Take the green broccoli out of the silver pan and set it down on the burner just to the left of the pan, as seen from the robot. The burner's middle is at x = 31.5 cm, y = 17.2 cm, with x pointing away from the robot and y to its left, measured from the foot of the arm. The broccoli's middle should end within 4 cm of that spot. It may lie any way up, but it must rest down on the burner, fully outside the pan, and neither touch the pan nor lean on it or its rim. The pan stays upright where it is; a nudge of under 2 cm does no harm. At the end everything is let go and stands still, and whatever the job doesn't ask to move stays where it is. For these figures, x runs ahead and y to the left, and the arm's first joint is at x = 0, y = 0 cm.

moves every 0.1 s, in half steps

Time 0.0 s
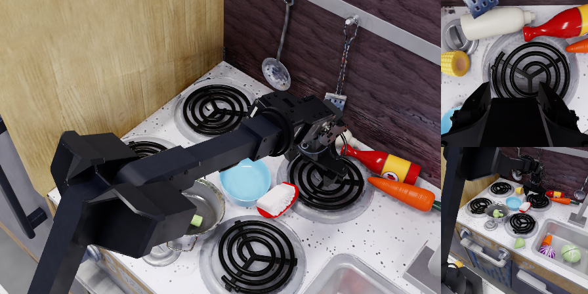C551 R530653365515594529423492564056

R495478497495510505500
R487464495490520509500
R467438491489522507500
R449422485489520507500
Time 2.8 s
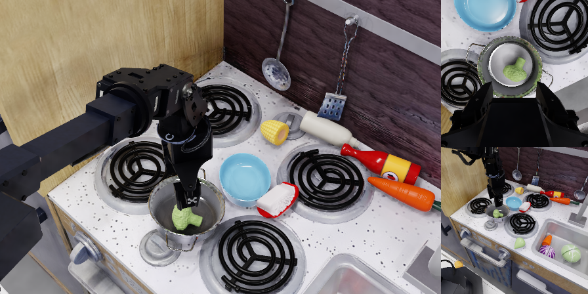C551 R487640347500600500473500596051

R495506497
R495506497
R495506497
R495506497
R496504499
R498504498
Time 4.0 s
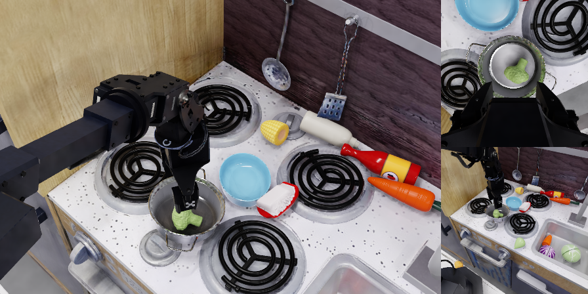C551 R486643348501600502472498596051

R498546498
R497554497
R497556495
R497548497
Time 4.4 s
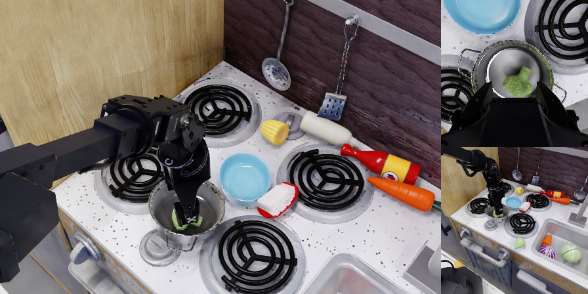C551 R486652348501600502472498596051

R499542496
R499528496
R497520495
R497512497498500502470
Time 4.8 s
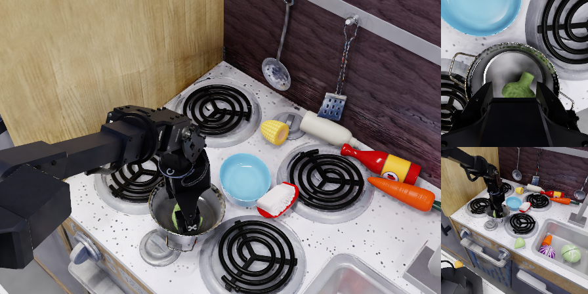C551 R486656348501600502472498596044

R497508497498500502470
R500506498498500500483
R500506498498498500484
R500506498498500500484
R500506498498500500484
R500492500
R502480502
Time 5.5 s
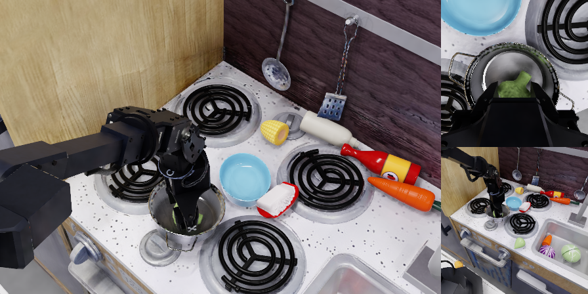C551 R486656348501600502472499596037

R502454508
R500434510
R499432523
R493446524
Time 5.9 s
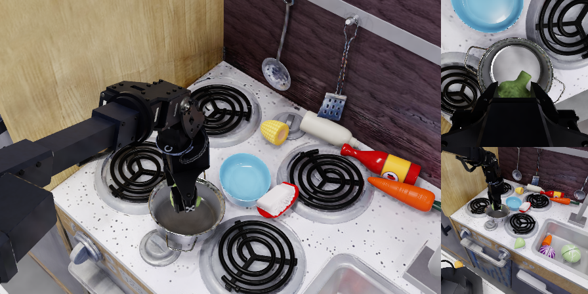C551 R486646349500600500472500596037

R493472514
R497488507
R500494502
R500496502
R501496504
R500496502
R500496502
R501496504
R500496502
R500496502
R500496502
R500496502
R500496502
R488490517
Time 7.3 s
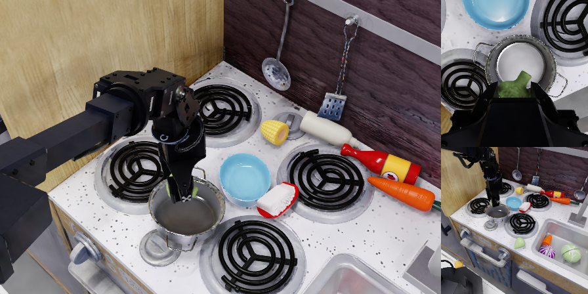C551 R485644351500600501472499596037

R473486533
R460490550
R451494556
R457502547
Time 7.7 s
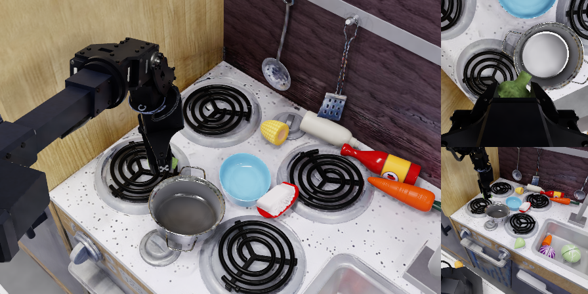C551 R478641360501600503473497596037

R460522542
R460540542
R471538533
R482546519
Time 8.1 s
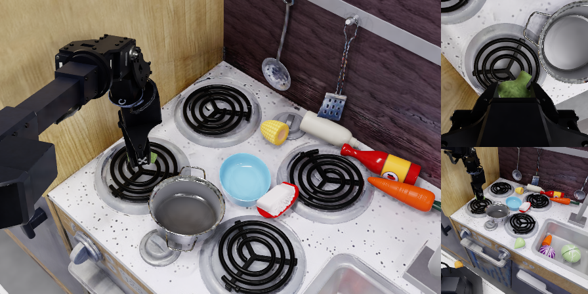C551 R471647366500600500472500596037

R492556512
R497554505
R498548498
R499534496
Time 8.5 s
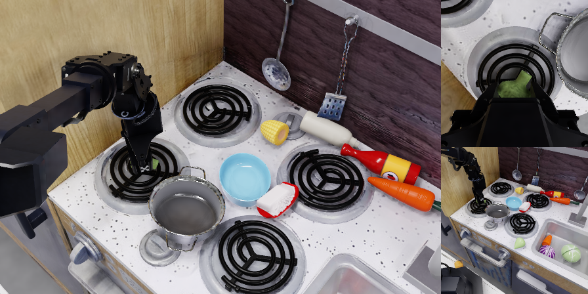C551 R471654368500600502472498596037

R499522496
R500512498496500501516
R500508498498500500516
R499508496498500500511
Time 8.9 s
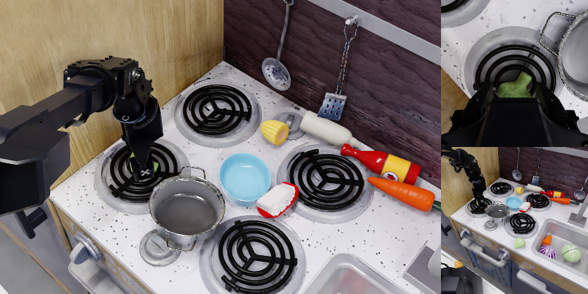C551 R471656368500600502472498596051

R500506498
R498506498
R500506498
R500506498
R500488498
R500470498
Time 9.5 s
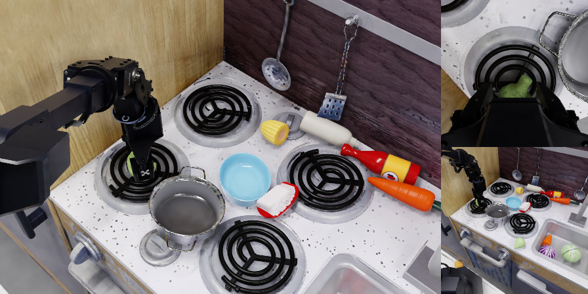C551 R471656368500600501472499596051

R500442500
R500422500
R502416508
R501428506
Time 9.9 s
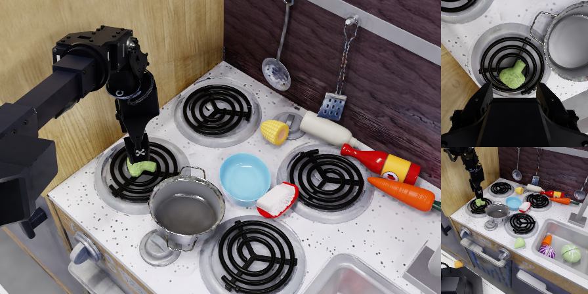C551 R470643367500600500472500596051

R501460504
R501484504
R500496502
hold
R500496502
hold
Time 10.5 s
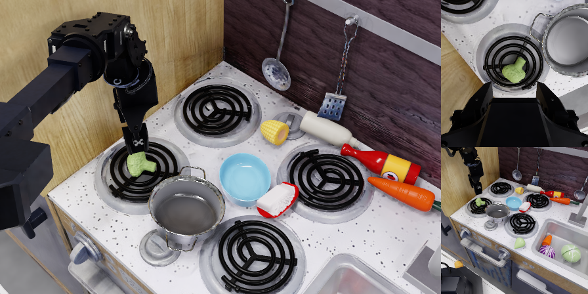C551 R470640367500600501472499596051

hold
hold
hold
hold
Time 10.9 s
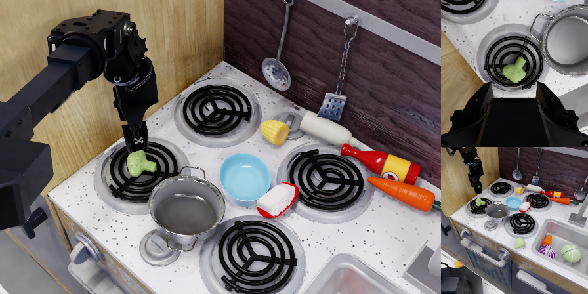C551 R470639368500600501472499596051

hold
hold
hold
hold
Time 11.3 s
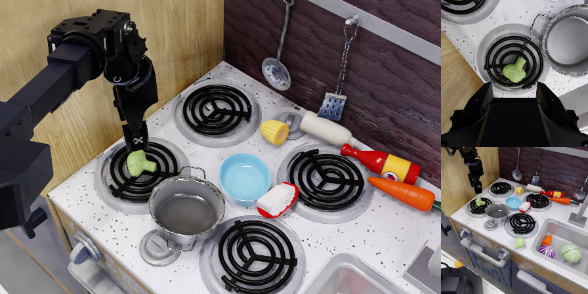C551 R470639368500600501472499596051

hold
hold
hold
hold
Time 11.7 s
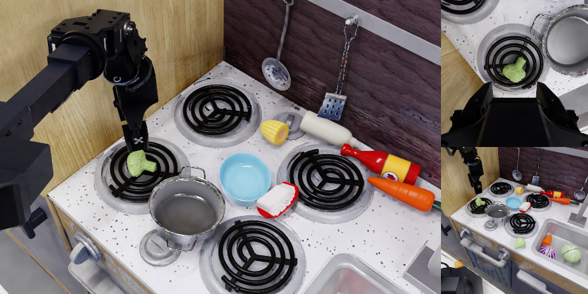C551 R470639368500600501472499596051

hold
hold
hold
hold
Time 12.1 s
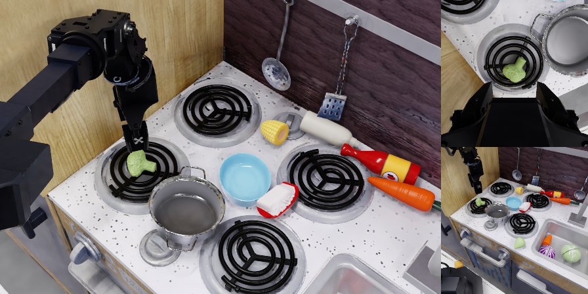C551 R470639368500600501472499596051

done
